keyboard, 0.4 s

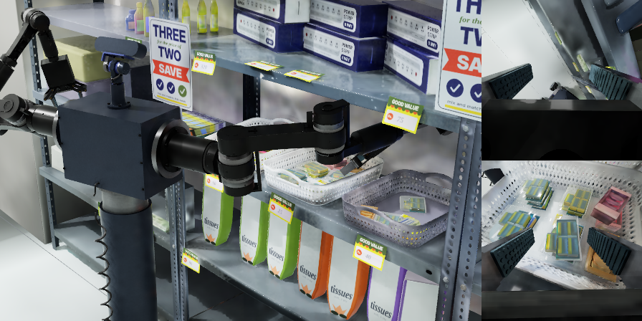R 334 803 1953, -62 71 34, 48 1 88, 78. L -621 744 2373, 15 96 26, 97 -19 15, 84. Base. Camera 869, 0 37 93, 100 0 0

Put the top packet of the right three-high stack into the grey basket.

R> f2 w1 l1 z2
